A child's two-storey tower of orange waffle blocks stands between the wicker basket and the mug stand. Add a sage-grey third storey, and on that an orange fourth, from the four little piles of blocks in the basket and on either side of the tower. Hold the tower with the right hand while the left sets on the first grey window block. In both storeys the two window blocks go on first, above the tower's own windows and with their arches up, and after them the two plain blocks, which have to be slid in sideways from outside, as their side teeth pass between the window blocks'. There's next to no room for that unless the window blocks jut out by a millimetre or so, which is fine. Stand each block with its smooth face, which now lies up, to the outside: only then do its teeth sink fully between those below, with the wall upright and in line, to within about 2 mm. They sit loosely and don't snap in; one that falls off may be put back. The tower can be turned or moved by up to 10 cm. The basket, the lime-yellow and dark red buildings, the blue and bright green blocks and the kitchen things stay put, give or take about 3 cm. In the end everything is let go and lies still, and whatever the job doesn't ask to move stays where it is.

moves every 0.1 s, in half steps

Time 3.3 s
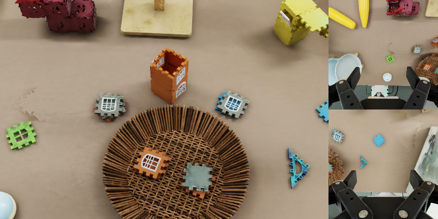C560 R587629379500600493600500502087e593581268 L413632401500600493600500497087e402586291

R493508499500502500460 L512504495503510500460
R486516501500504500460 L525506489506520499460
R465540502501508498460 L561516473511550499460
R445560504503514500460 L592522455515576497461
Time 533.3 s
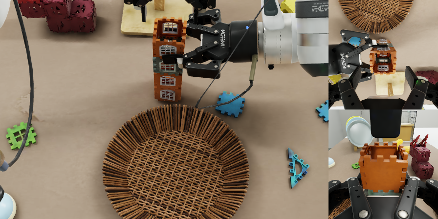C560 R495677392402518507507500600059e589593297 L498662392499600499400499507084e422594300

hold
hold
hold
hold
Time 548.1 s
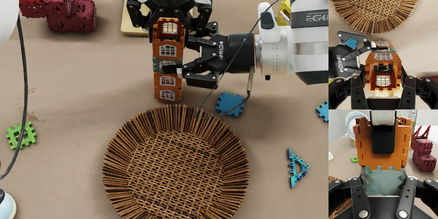C560 R495686392402517507507500600055e590597302 L498674392500600499400500507059e421594301

L500500500501500498528
L500500500501500498528
L500500500501500498526
L500500500501500498513
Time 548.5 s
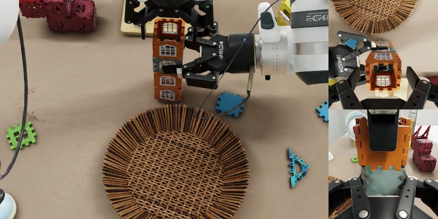C560 R495686392402517507507500600055e590597302 L498674392500600499400500507087e421594301

hold
hold
hold
hold
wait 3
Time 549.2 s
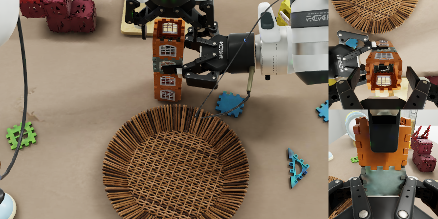C560 R495686392402517507507500600055e590597302 L498674392500600500400500507087e421594301

L497496497
L497494497
L498480499
L498468499
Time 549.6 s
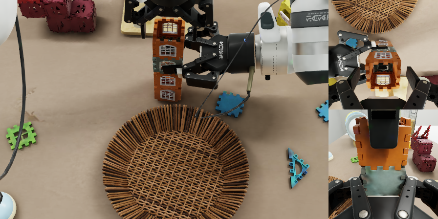C560 R495686392402517507507500600055e590597302 L498673392500600501400500507087e421594300

L500458497499498502500
L500450497497494500500
L501460496496474502500
L501470496494456501500
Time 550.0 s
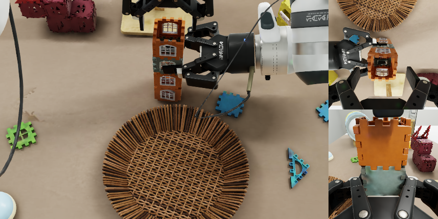C560 R495686392402517507507500600055e590597302 L498667393501600503400501501087e420593299

L502484494493424499500
L505494494493398499500
L505496494493378499500
L506496492493368502500
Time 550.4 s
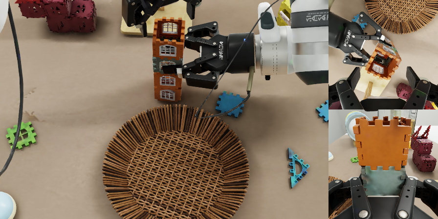C560 R495686392402517507507500600055e590597302 L497667393501600503412502452087e421593298

L508494491493364502500
L508494491494362501500
L508496491493374499500
L505496491493388499500
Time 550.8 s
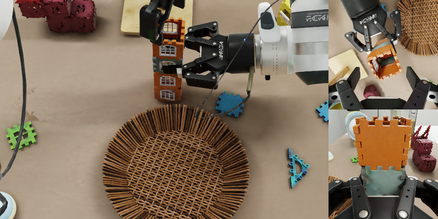C560 R495686392402517507507500600055e590597302 L497666393501600503461503408087e422593298

L505500491493418499500
L505504491493442502500
L506516490493466502500
L507526488493482502500
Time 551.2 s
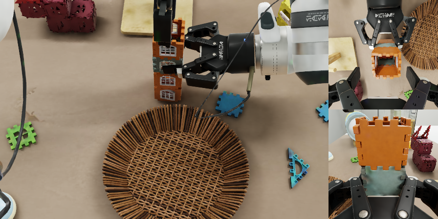C560 R495686392402517507507500600055e590597302 L497667393501600503490503401087e422593297

L507536488493492502500
L509542489494496501500
L512540495496498499489
L515534497496500499489
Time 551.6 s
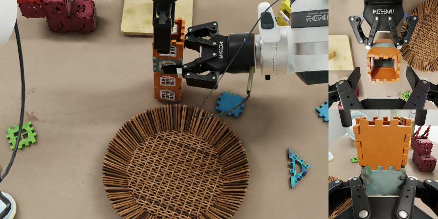C560 R495686392402517507507500600055e590597302 L496671392499600501493501400081e422593297

L515524497496500499489
L516518500
L516512500
L516512500
L517512501
L517510501
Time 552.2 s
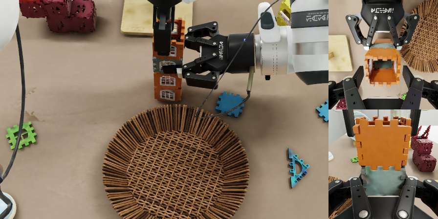C560 R495686392402517507507500600055e590597302 L496673392499600501493500400076e423593298

L516510500
L513506503
L509500505
L506496505
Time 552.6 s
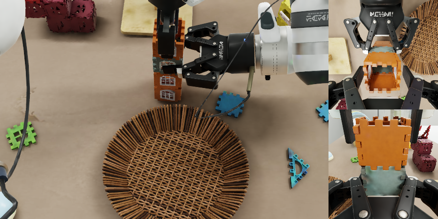C560 R495686392402517507507500600055e590597302 L498674391500600500492500400076e423594299

L502496504
hold
hold
L498500496
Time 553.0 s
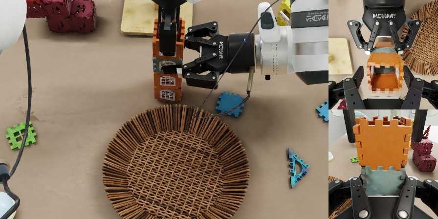C560 R495686392402517507507500600055e590597302 L498674392500600500493500400076e424594299

L497500495
L497500495
L497500495
L495500496
L495500496
L497498497
hold
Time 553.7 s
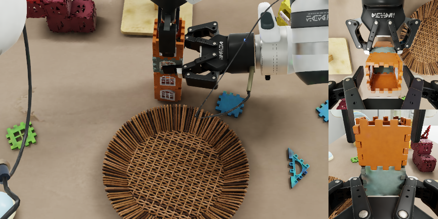C560 R495686392402517507507500600055e590597302 L498674392500600500493500400076e424594299

hold
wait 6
L498500499500500500489
L498500499500500500489
L498500499500500500490
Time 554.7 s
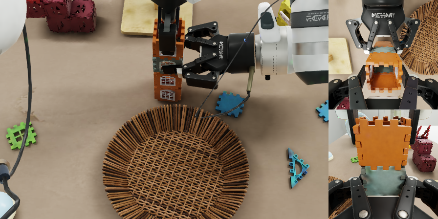C560 R495686392402517507507500600055e590597302 L498674392500600499493499400065e424594299

hold
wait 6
L498500499500500500495
L498500499500500500495
L498500499500500500495
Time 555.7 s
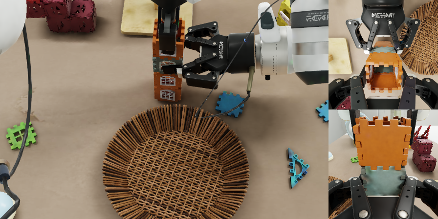C560 R495686392402517507507500600055e590597302 L498674392500600499493499400060e424594299

hold
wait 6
L500500500500500500494
L500500500500500500494
L502500501500500500495
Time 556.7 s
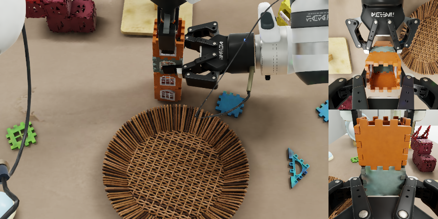C560 R495686392402517507507500600055e590597302 L498674392500600499493499400055e424594299

hold
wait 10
R500500500500500500505
R500500500500500500505
R500500500500500500505
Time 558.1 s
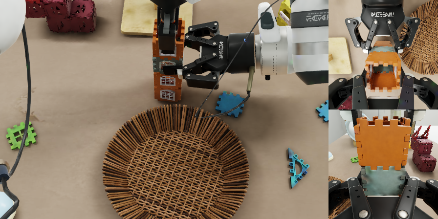C560 R495686392402517507507500600060e590597302 L498674392500600499493499400055e424594299

hold
hold
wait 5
R500500500500500500516
R500500500500500500516
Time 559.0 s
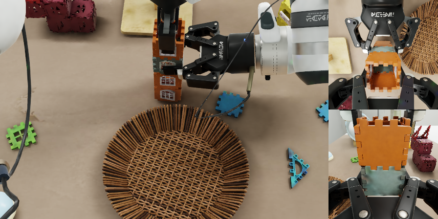C560 R495686392402517507507500600066e590597302 L498674392500600499493499400055e424594299

R500500500500500500515
hold
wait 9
R508500499
R517500498
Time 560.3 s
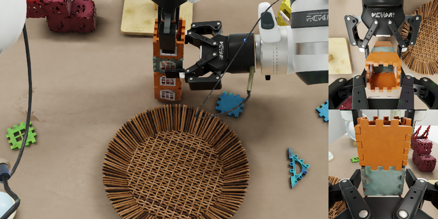C560 R496686393402518507507500600076e590597302 L498674392500600499493499400055e424594299

R529500496
R541500495
R549498488
R551496483
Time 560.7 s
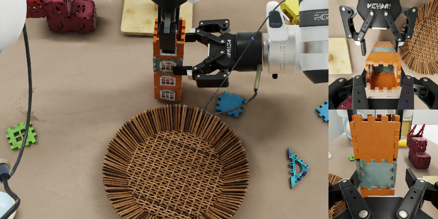C560 R500686395402517509509500600076e591597302 L498674392500600499493499400055e424594299

R548496477
R543496473
R537494474
R535492474
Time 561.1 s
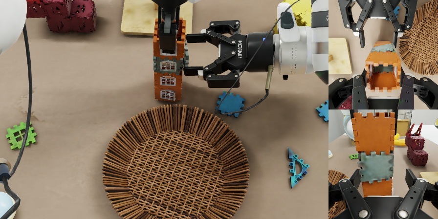C560 R504687395402517509509501600076e592597302 L498674392500600499493499400055e424594299

R527492473501496498460
R522492474501496498460
R516492474501496498460
R514490483504498498474 L501502496
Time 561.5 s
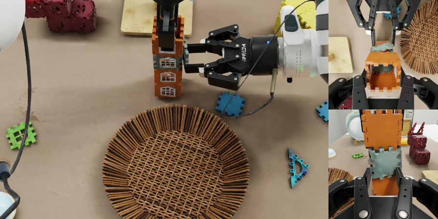C560 R506687392402517507508502600040e593596301 L497673393500600500493500400055e424594299

R515488492504498498489 L504504493
R515486494 L505506488
R512486495 L505506488
R508486496 L503506490
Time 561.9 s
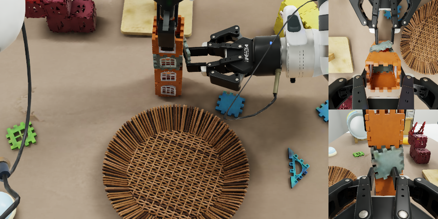C560 R507687392402518507507500600034e593596301 L498673393500600500493500400055e424594299

R500488497 L503504490
R491496492 L501502493
R485504490 L498502496
R481512489 L497500497
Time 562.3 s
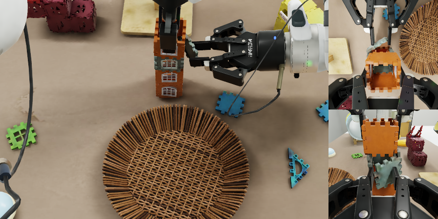C560 R508684393402518508508498600034e593595299 L498674392500600500492500400055e424594299

R481514489 L497500497
R481514489 L497500497
R482514490 L497500497
R482514490 L497500497
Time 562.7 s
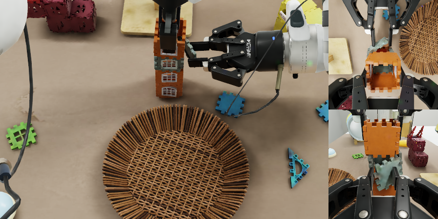C560 R507684392402518507507498600034e593595299 L498674392500600500492500400055e424594299

R485514493 L497500497
R485514493
R485512496
R488510498
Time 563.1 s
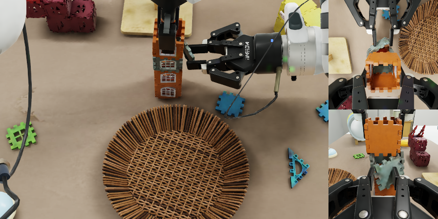C560 R507685391402517507507500600034e593595299 L498674392499600499493499400055e424594299

R490508499
R495506503
R496506505
R497506503
R497506503
R497506503 L504500501
R499506504
R499506504
R499506504
R499506504
R499506504 L503500503
R499504504 L502500504501498498500
R497504503 L502500504
R497504503 L502500504501496498500
R497504503 L501500506
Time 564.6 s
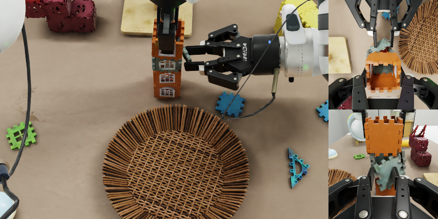C560 R506685391402517507507500600034e593595300 L497674391500600499494499400055e424594299

R499504504 L501500506503494500500
R500504503 L499500507503494500500
R500502503 L499500507
L499500507503496500500
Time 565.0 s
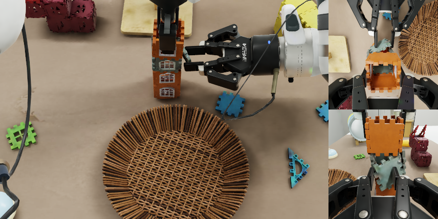C560 R506685391402517507507500600034e593595300 L497674391500600499496499400055e424594299

L498500509503496500500
L498500509
L498500509
L499502507
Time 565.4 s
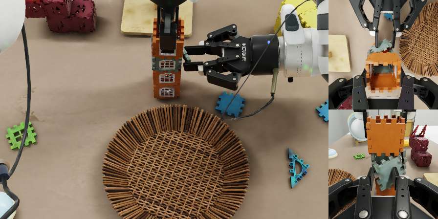C560 R505685391402517507507500600034e593595300 L497674392500600500497500400055e424594299

L499502504
L499502504
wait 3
L497502503500498500500
L497502503
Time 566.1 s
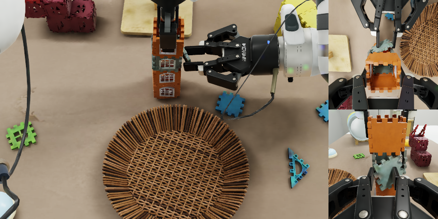C560 R505685391402517507507500600034e593595300 L497674393500600500498500400055e424594299

L496502505500496500500
L495502503
L495502503500496500500
L495502503499496502500
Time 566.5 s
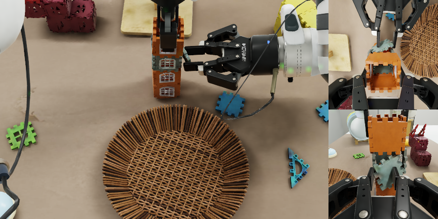C560 R505686391402517507507500600034e593595300 L497674393500600500500500400055e424594299

L493502505499496502500
L493502505499496502500
L493502505499496502500
L495502503
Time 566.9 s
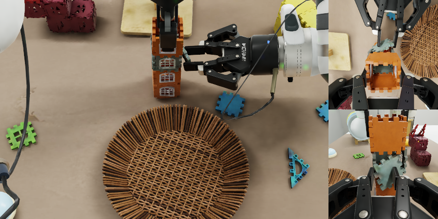C560 R505686391402517507507500600034e593595300 L497674393500600500501500400055e424594299

L495502503
L495502503
L496502502
L496502502
L496502502
L497502503
L497502503
R503498500500494500500 L496502502499498502500
R503498500500490500500 L496502502
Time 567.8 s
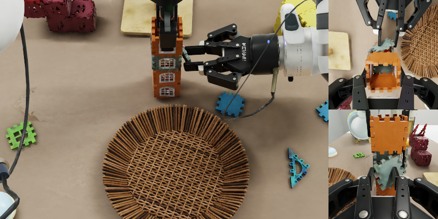C560 R506686391402518506506499600034e593595300 L497674393500600500502500400055e423594299

R504498501499484502500 L496502502499496502500
R506496502497482503500 L496502502
R506496502495480506500 L496502502500496500500
R506494502495480506500
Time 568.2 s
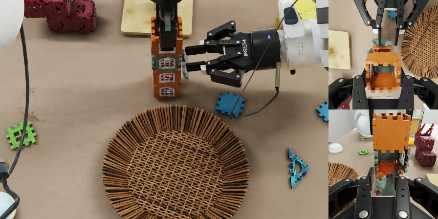C560 R506686391402520498498497600034e593597302 L497674393500600500504500400055e423594299

R505494504495486506500 L497500503500496500500
R502494507493490505500
R501492506493494505500 L497500503499496502500
R502490504493496505500 L497500500
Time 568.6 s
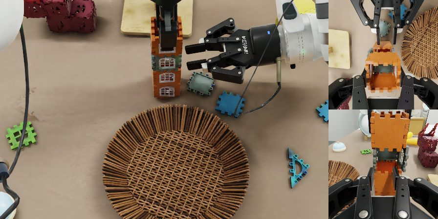C560 R506687393402520494494497600034e594599305 L497674393500600500506500400055e423594299

R502490504495496506492 L497500500
R502490504495496506492
R502492504493496505492
R501492506493498505500
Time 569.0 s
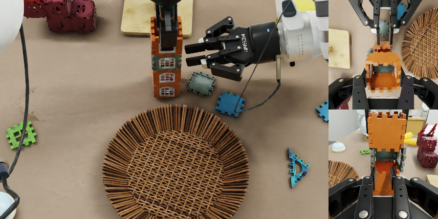C560 R506686394402520494493497600026e594600306 L496674393500600500506500400055e423594299

R501492506493498505500
R501492506493498505500
R500492503495498506500
R500492500495498506500
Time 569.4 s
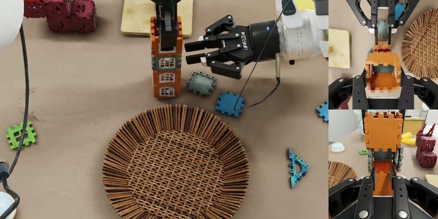C560 R506686395402519494494498600026e594600306 L496674393500600500506500400055e423594299

R500492500496498505500
R500490497496496505500
R500490497496496505500
R501492498495498503500
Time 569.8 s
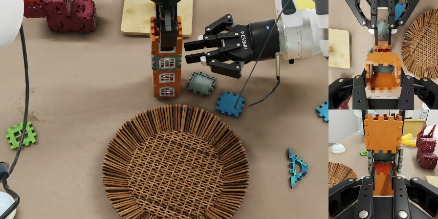C560 R506686395402518493493498600026e594601307 L496674393500600500506500400055e423594299

R501496498
hold
hold
hold
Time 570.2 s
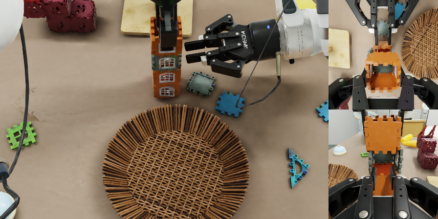C560 R506685395402517493493500600026e594601307 L496674393500600500506500400055e423594299

hold
R500500500500500500540
R500500500500500500540
R500500500500500500540
